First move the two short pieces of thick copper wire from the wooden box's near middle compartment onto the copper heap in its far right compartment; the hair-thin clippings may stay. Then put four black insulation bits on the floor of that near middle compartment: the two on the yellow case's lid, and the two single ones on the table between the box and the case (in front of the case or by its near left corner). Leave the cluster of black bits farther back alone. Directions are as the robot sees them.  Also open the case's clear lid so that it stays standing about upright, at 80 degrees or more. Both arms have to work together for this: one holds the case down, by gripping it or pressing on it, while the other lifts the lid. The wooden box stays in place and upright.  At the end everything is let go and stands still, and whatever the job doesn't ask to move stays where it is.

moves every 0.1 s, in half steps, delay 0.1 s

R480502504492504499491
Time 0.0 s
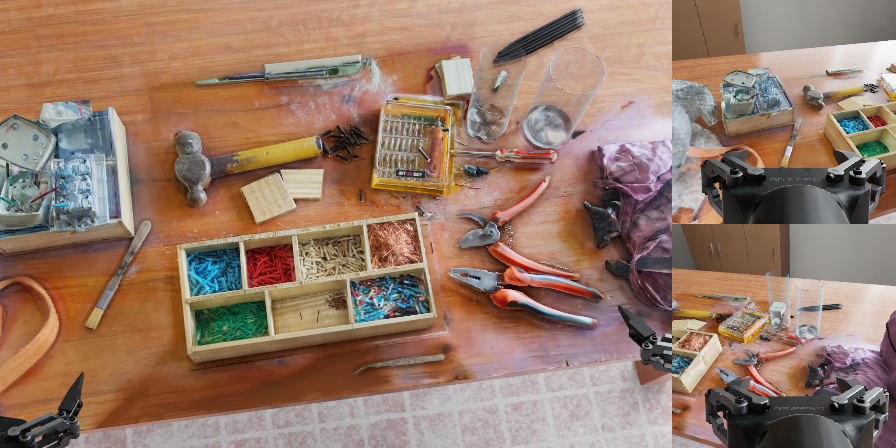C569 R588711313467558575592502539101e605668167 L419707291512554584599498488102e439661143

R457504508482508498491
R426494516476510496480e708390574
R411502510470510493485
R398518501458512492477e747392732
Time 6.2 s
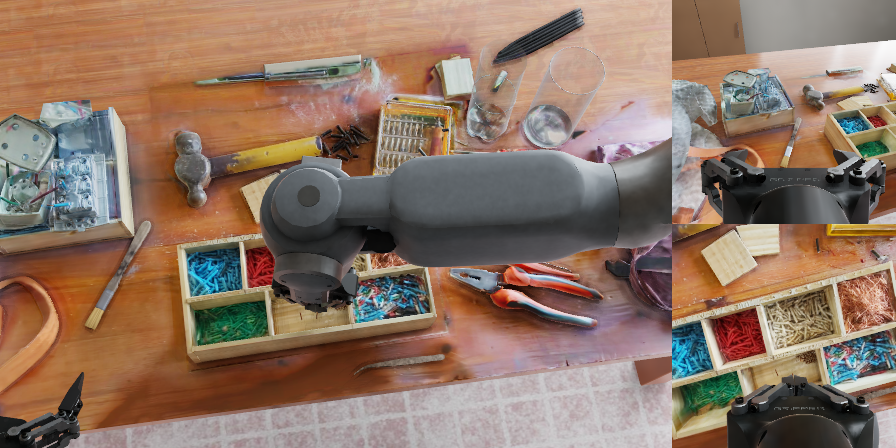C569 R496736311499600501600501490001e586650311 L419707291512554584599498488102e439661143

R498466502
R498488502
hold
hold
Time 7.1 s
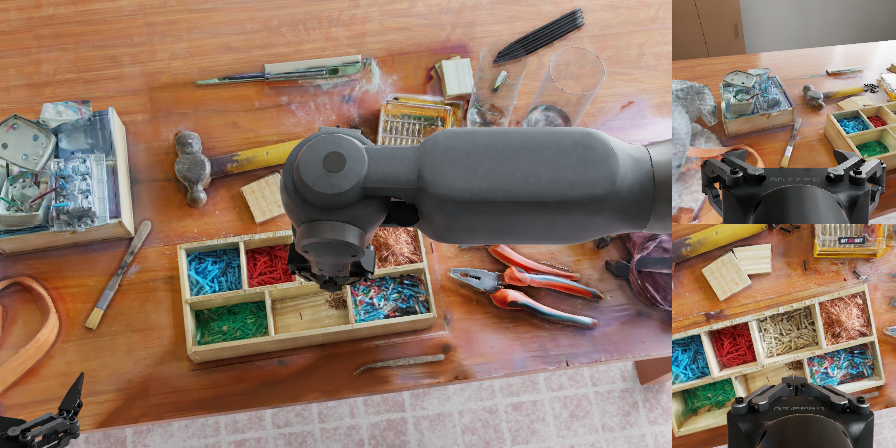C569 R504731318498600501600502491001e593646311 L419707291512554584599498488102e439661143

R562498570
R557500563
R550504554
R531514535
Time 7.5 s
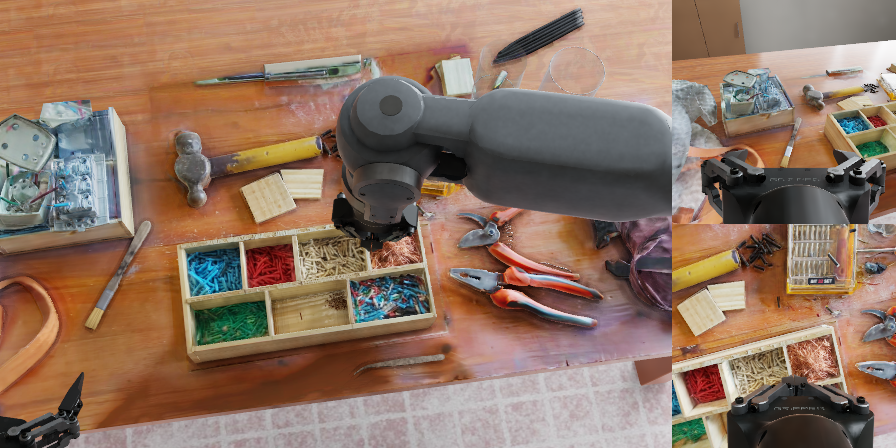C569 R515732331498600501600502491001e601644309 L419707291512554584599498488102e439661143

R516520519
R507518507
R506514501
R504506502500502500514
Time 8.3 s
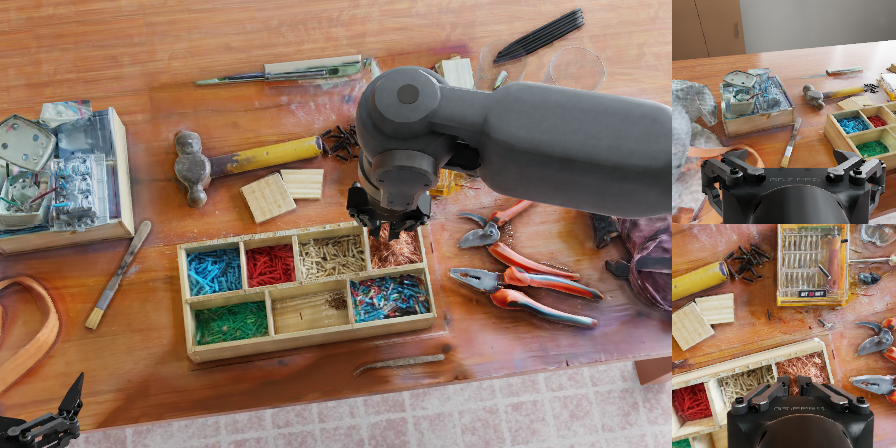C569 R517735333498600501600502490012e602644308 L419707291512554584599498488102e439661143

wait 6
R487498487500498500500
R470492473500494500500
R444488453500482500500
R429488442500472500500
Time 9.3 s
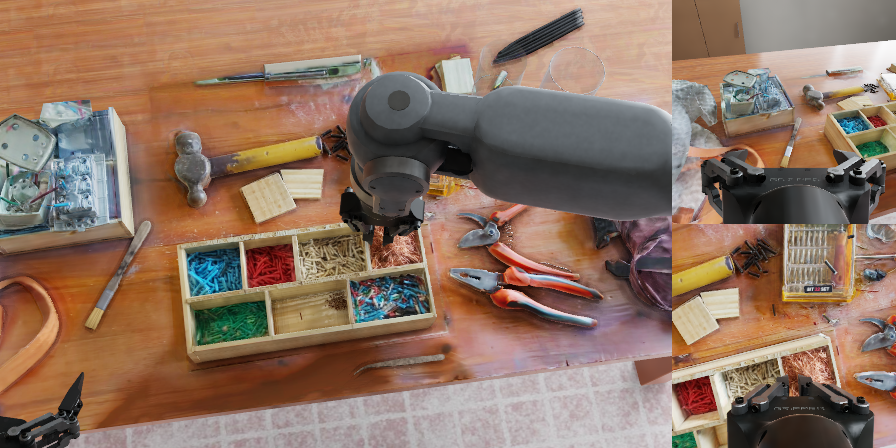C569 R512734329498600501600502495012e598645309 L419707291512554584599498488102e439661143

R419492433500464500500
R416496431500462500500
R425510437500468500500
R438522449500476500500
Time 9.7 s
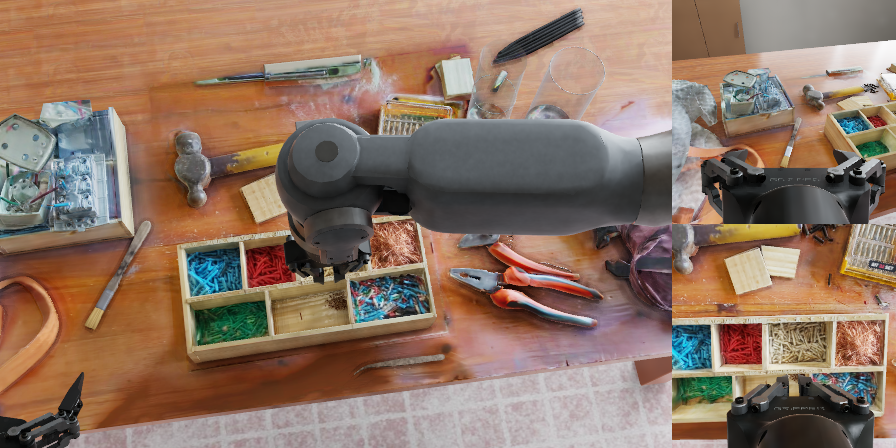C569 R494734315498600501598502521012e586647312 L419707291512554584599498488102e439661143

R465532467500488500500
R481534484e478504502
R495520494e490496503
R498504500
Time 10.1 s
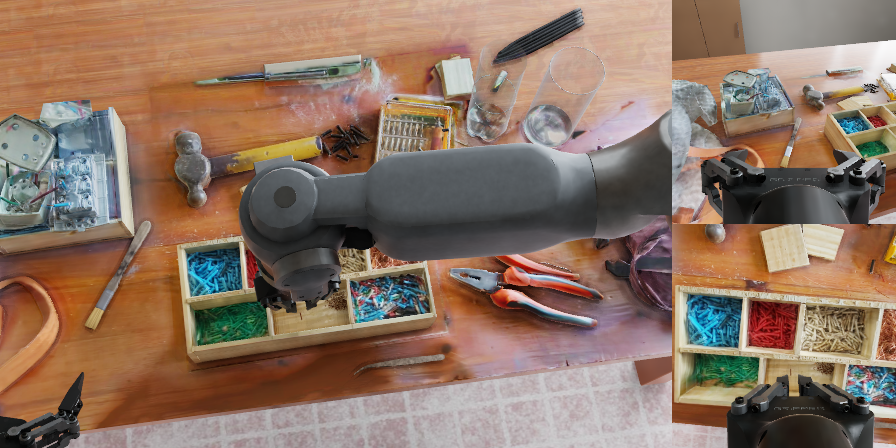C569 R491740312498600501597502524012e580648313 L419707291512554584599498488102e439661143

R498498500
R498498500
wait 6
R496512496
R495528494
R499532494
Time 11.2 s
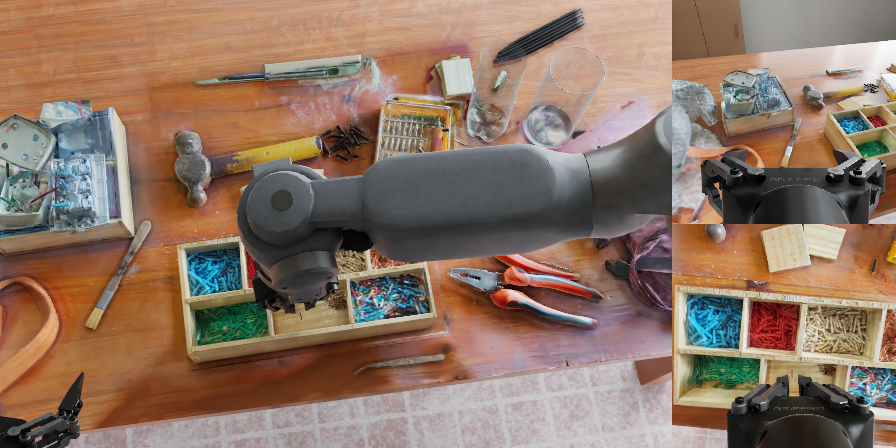C569 R490742312497600501597502525012e580648313 L419707291512554584599498488102e439661143

R502526498
R502518500
R502514498
R500510498
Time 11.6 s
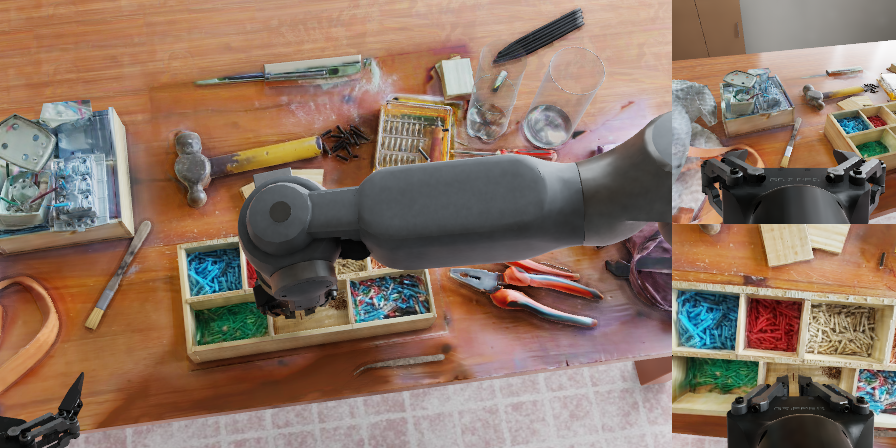C569 R490745311498600501597502524012e579650312 L419707291512554584599498488102e439661143

R500508500
R500506500500498500488
R500506500500500500488
R502504498500500500494
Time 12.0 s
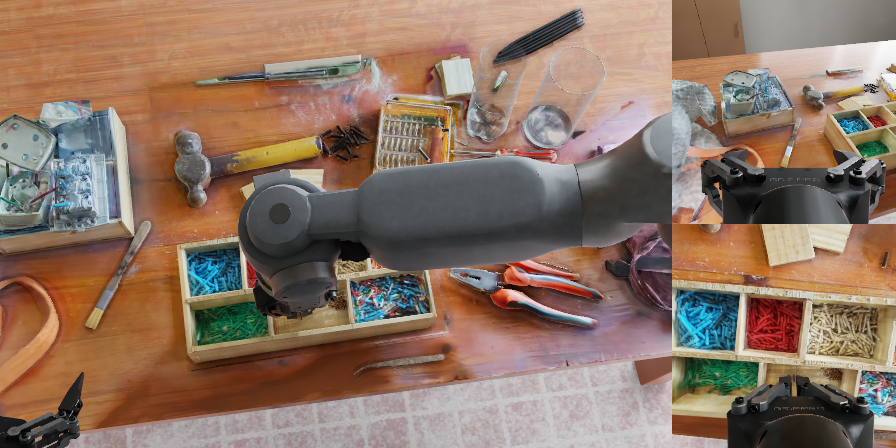C569 R490746311498600501597502525001e579651312 L419707291512554584599498488102e439661143

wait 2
R502504498
R502492498
R502478498
R500452500
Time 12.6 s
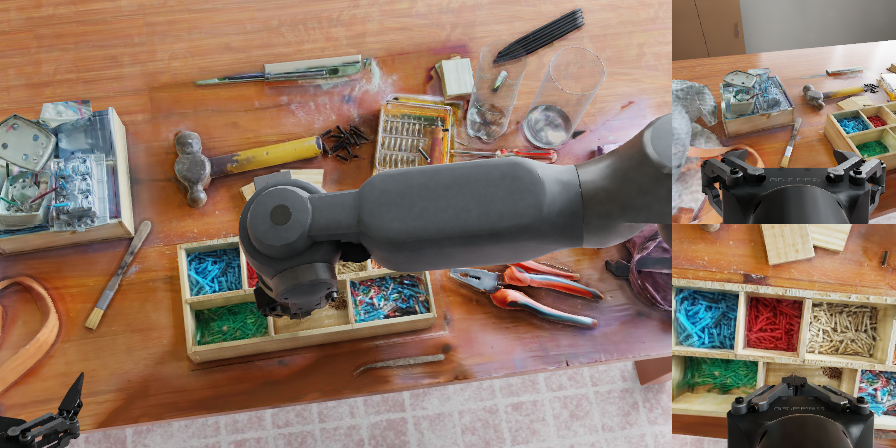C569 R491745311498600500597502525001e579649313 L419707291512554584599498488102e439661143

R498432504
R496432504
R496438504
R498464504
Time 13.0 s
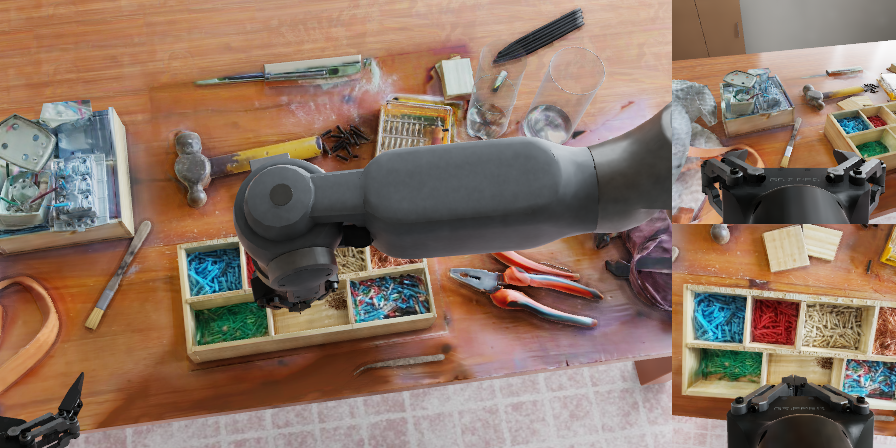C569 R491733311498600500597502525001e580645314 L419707291512554584599498488102e439661143

R498486504
hold
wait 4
R517498511
R532498523
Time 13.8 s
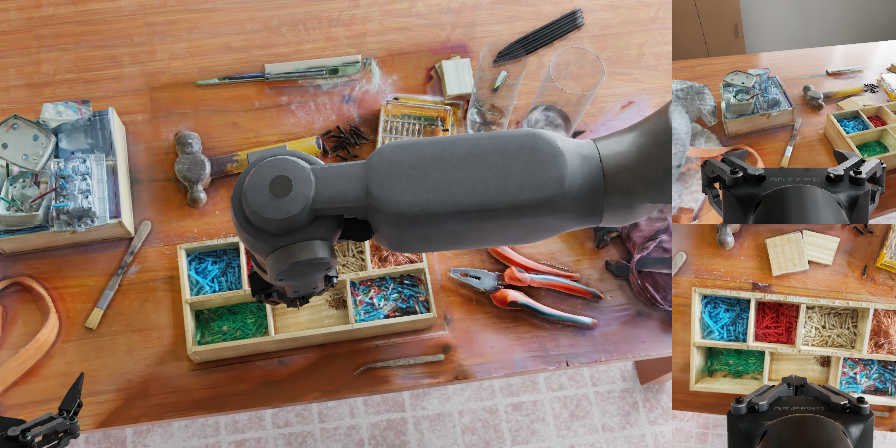C569 R493731312498600501597502525001e584643314 L419707291512554584599498488102e439661143

R555498537
R567496544
R578496553e569468490
R580496553e569464488
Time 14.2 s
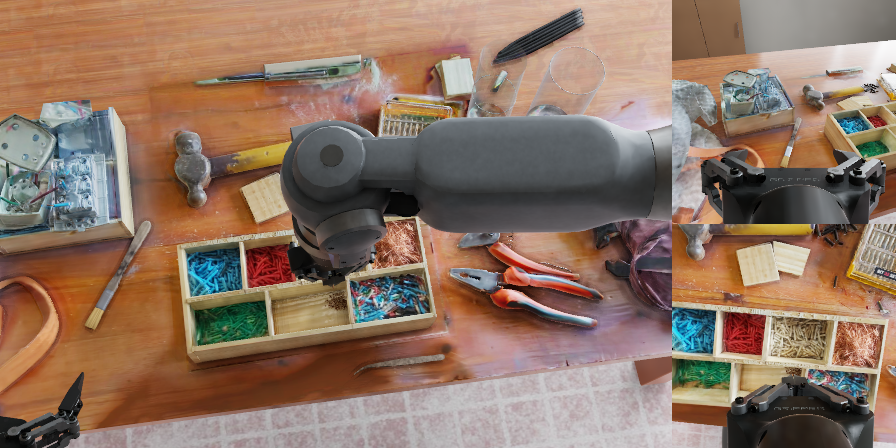C569 R504731320497600500597503525001e593641312 L419707291512554584599498488102e439661143

R578502551
R567508542
R542518526
R523524516
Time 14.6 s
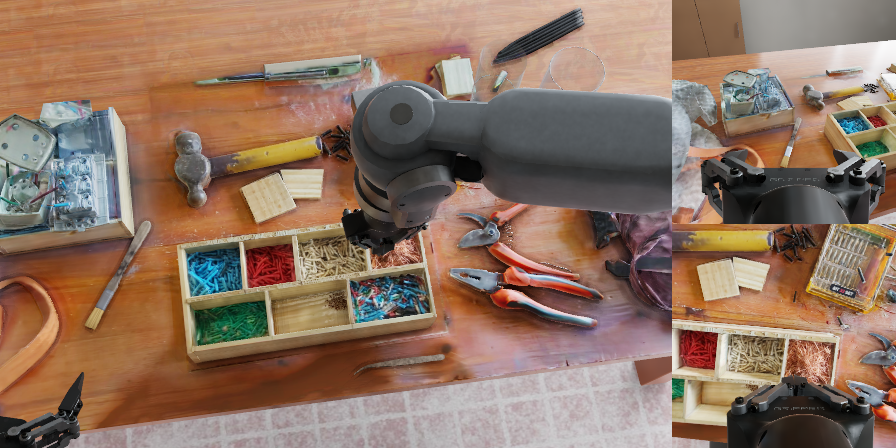C569 R517732329497600501597502525001e603637310 L419707291512554584599498488102e439661143

R508522503e496486504
R506516503e493480507
R504504504500500498514
R500502502500500498511
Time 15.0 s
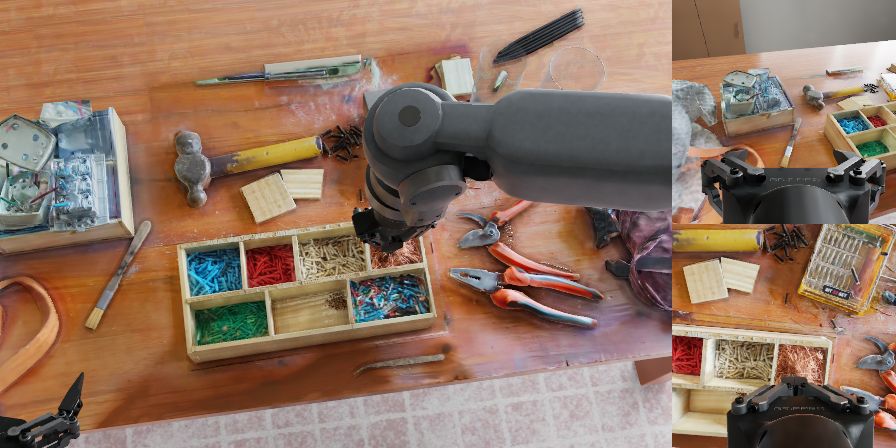C569 R518735329497600501597502525003e604635310 L419707291512554584599498488102e439661143

R500502502500500500508
hold
hold
hold
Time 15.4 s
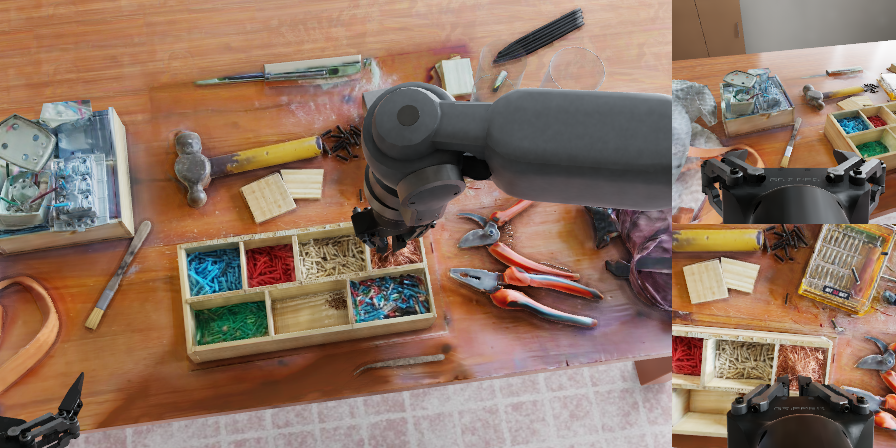C569 R518735329497600501597502525011e605634310 L419707291512554584599498488102e439661143

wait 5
R508496519502498500500
R515490537504498500500
R526486566514496503500
R531486585522492506500
R538492594524492506500
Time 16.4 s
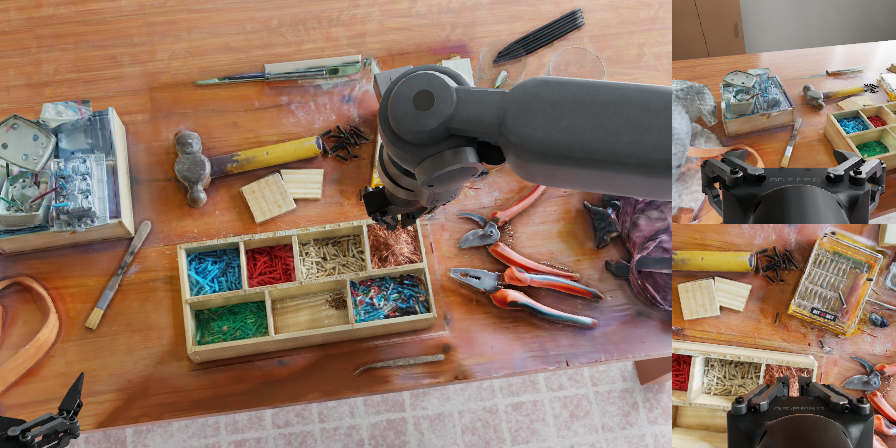C569 R523733341495599509596502529011e608634308 L419707291512554584599498488102e439661143

R538498600525490508500
R537508589519492508500
R534516573514496505500e515486493
R523514554508500503500e500476504
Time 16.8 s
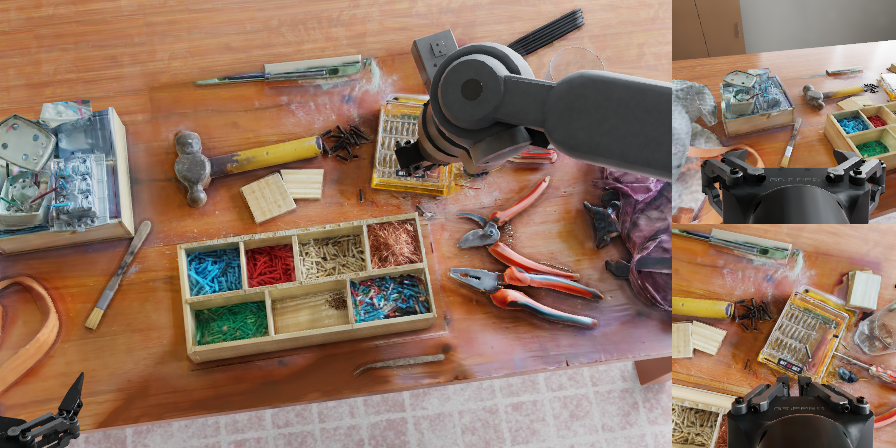C569 R529735359488597523593502536011e614633305 L419707291512554584599498488102e439661143

R521510540
R508504523
R499500508
R496500500
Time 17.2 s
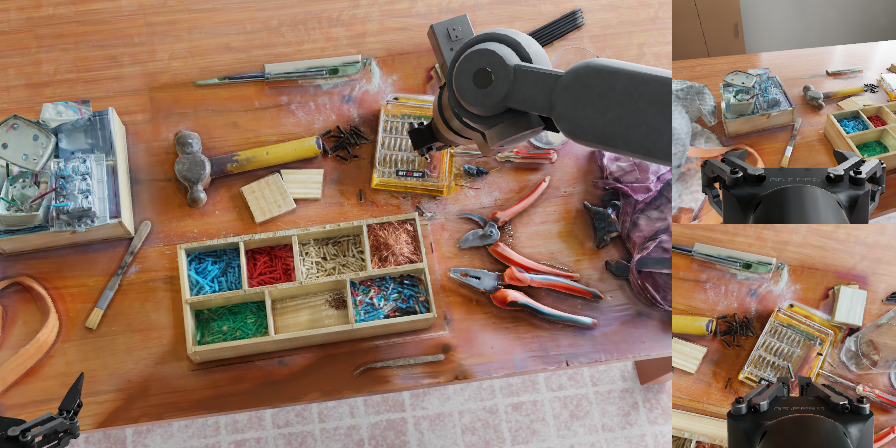C569 R532736365489596525594501535011e613631305 L419707291512554584599498488102e439661143

R496500500
R496498500
R496498500
R496500500
R496500500
R496498500
R496498500
R496500500
R496500500
R496498500
R494512501500496500500
R492526503
R494532501498496500500
R494526503500494500500e479480514
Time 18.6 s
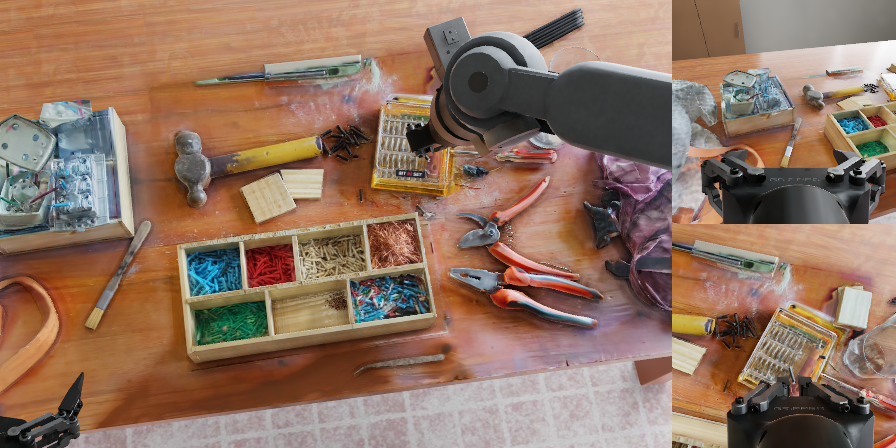C569 R531741365488596524592502538011e612631307 L419707291512554584599498488102e439661143

R496518504e477466516
R499508506
R500504504500500498488
R500504500498500498488
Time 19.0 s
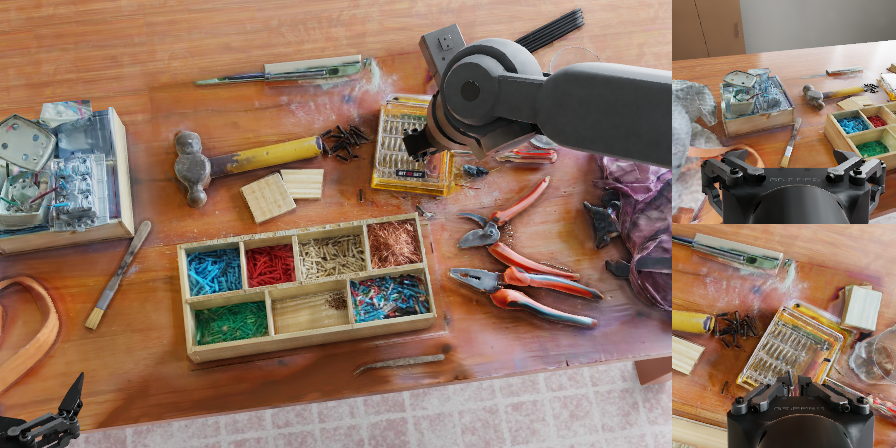C569 R531742366488596525592501539006e610628308 L419707291512554584599498488102e439661143

R498504498498500500494
R496502496
R496502496
R498502496
R498492496
R498482496
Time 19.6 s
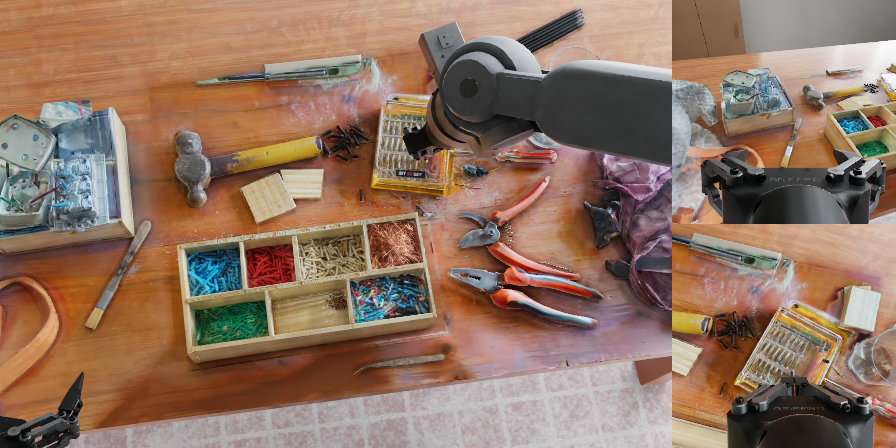C569 R531742366488596524592501539003e609627308 L419707291512554584599498488102e439661143

R496464498e496456506
R496452500e496444506
R496466504
R494488499
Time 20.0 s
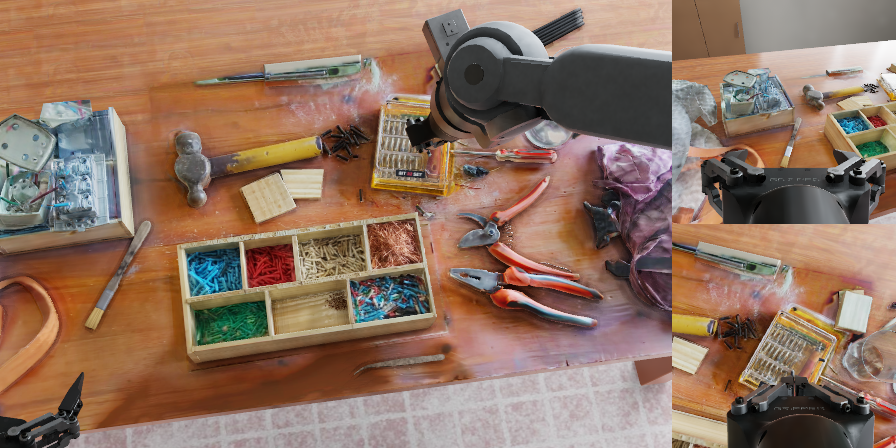C569 R531735367488596524592501539003e609621309 L419707291512554584599498488102e439661143

R496500496
R494498496
R494498497
R496498498
R496498498
R496498498
R496498498
R496498498
R496500498
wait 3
R498480498
R498460498
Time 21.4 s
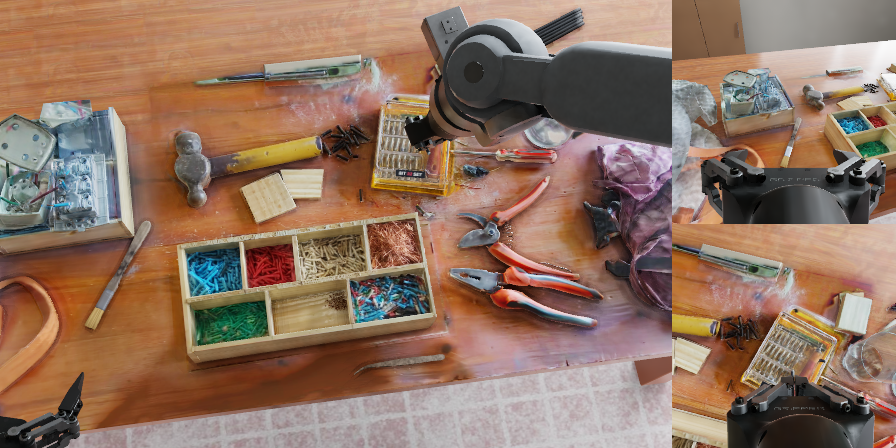C569 R531735365489597524592501539003e609619309 L419707291512554584599498488102e439661143

R480450478
R464454457500504500497e488458503
R444474429e475470510
R439490420498502498497
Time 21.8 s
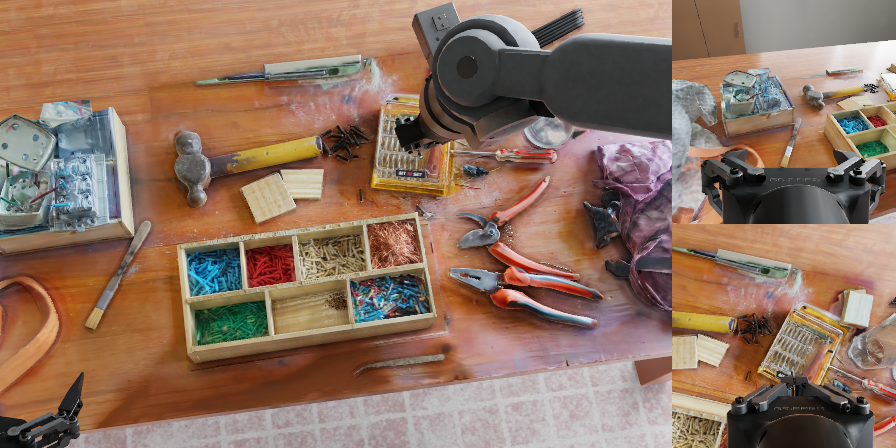C569 R525726358489596524593501536003e607615309 L419707291512554584599498488102e439661143

R434502406496502500497
R429500410498502500497
R432500408496502500497e465542515
R432500408496502500497e465556515
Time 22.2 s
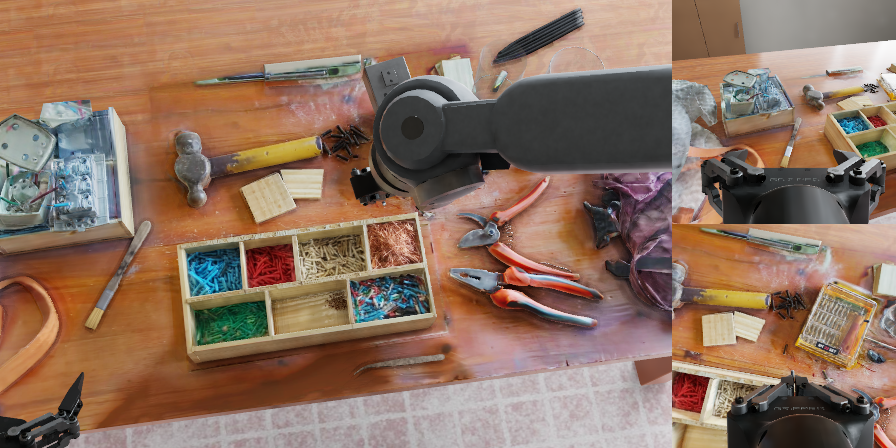C569 R512726341492597523594500533003e599616313 L419707291512554584599498488102e439661143

R430502406494504501497
R428500406496502502497
R429498412498502502497e439546515
R432500408496504500497e437556511
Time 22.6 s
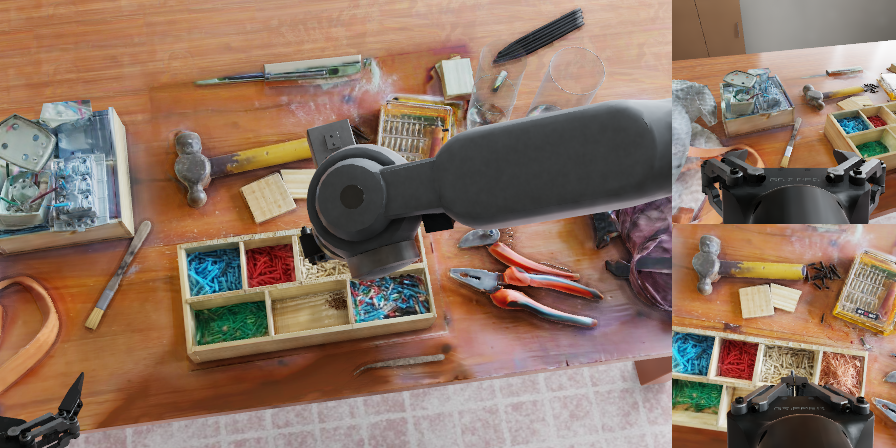C569 R499726323493597521596500529003e589625316 L419707291512554584599498488102e439661143

R446532427
R458562448496502502497
R486578479
R498574498e495562490
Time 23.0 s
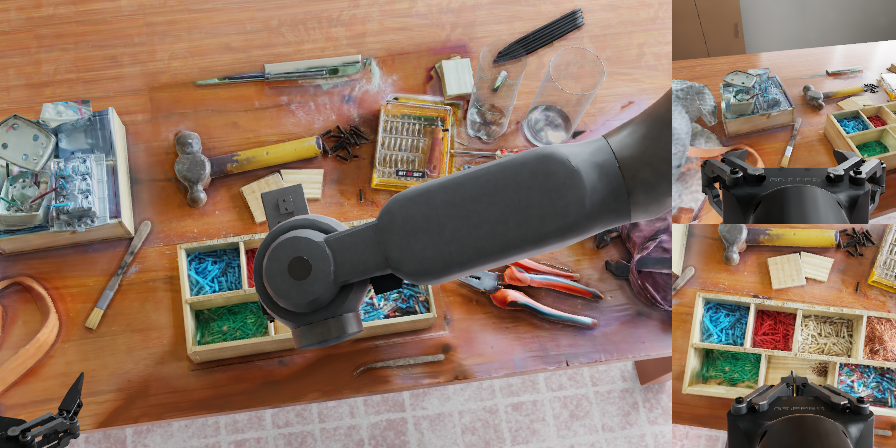C569 R491736311493598519596502528003e580635316 L419707291512554584599498488102e439661143

R505556506e505552488
R506542501
R502522504
R504514502
